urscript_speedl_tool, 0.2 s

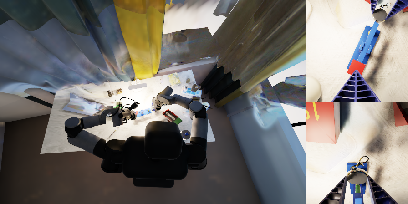R 14 1235 332, -24 97 -8, 30 -1 -95, 38. L -139 1185 280, 37 86 34, 68 -1 -73, 0. Camera 1297, 1 95 30, 100 -1 0

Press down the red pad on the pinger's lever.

speedl(in_tool([0.001, -0.001, 0.000, 0.00, 0.00, 0.00]), a=5) # right
rq_move(255) # right
speedl(in_tool([-0.041, -0.005, 0.068, 0.00, 0.00, 0.00]), a=5) # left
rq_move(255) # left
